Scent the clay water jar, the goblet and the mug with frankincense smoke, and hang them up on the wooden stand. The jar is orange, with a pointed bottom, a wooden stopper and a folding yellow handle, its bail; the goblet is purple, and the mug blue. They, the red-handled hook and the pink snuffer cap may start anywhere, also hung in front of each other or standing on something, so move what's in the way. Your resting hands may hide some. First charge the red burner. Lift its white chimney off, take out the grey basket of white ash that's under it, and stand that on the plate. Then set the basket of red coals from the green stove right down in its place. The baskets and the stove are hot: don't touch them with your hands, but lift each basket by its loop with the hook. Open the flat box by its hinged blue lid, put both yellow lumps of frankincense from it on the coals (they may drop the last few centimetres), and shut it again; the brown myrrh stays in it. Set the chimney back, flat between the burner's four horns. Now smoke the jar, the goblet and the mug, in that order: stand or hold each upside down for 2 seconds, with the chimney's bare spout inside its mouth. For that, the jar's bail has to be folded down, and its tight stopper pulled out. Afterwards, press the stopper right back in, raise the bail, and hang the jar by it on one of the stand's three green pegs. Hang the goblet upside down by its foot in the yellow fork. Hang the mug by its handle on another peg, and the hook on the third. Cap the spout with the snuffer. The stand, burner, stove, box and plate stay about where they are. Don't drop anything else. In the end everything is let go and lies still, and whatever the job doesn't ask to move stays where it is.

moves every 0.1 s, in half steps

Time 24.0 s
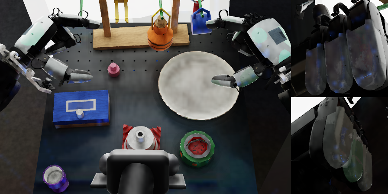C561 R538670370408536511510551414096 L471671372599501488511468594094

R514502520507504496488 L508500489509506508500
R530502538513510490488 L517500480516512515500
R535510559517514486471 L522498471519516518500
R532516567517516486477 L521494473520516517500
R524518562515514487485 L517494477517514514500
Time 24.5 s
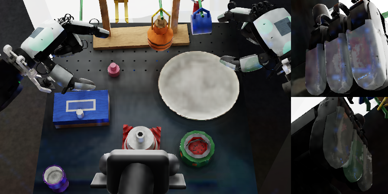C561 R545671380413543525507560420069 L475673367596516479526459588094

R508520561517512486495 L519494471519516518500
R495518565522514483500 L522494466522518521500
R483516555518512487500 L523492459524522521500
R471514541514508491500 L523492459524522521500
R476510522507504496500 L523492459524524524494
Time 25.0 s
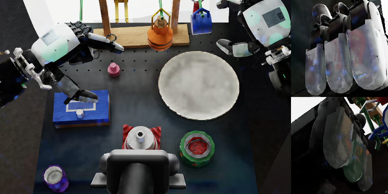C561 R544675393423549540508570429067 L480672357587537468548451573094

R485506507 L521492459524524524494
R496502501 L519494460524524524494
L518494462523524522500
L519494463523524522495
L519496466524524524500
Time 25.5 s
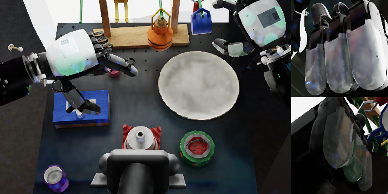C561 R543675393423549541507571429067 L485672347569560460571451550088

L519498469524522524495
L518498470526522522500
L518498473526522522500
L518498476527522524500
L519498480527522524500
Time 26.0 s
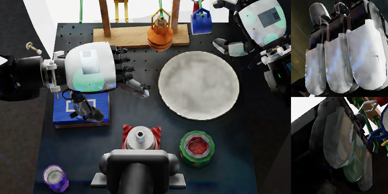C561 R543675393423549541507571430067 L489672340547580463588460526085

L521498481527522524500
L522500485529522522500
L525500485530522524500
L527502484529522522500
L528500483530524521500
